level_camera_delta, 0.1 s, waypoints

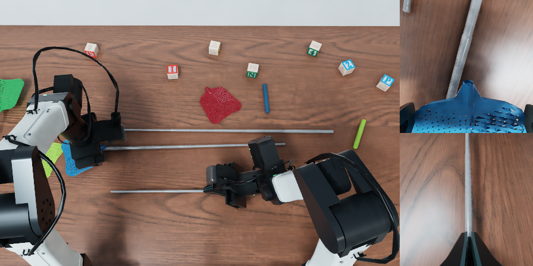R 7 867 226, -86 51 -1, -1 0 100, 6. L -287 841 332, 6 100 4, 28 3 -96, 87. Camera 893, -2 91 41, 100 2 0

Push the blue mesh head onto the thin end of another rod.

R500501500500500500495 L502507476498517497496
